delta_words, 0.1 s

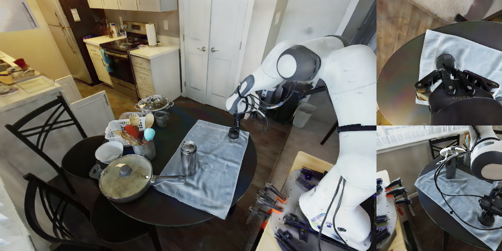R 314 749 860, 0 100 0, -18 0 -98, 20. Camera 824, -1 63 77, 100 2 0

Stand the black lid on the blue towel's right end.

R tipaway 0 open 30
